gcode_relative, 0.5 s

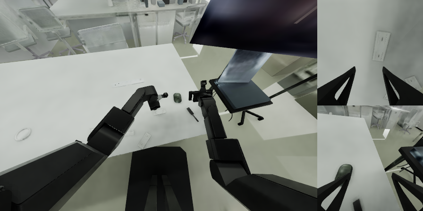R 613 -262 146, 85 -8 -51, 0 -99 15, 99. L 539 53 79, 8 -3 -100, -93 -35 -7, 67. Base. Camera 218 22 650, 49 -1 -87, 0 -100 1

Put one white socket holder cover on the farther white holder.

T2 G91 G1 X-4.8 Y-16.7 Z-4.5 A1.6 B3.5 C-4.0 S67.7
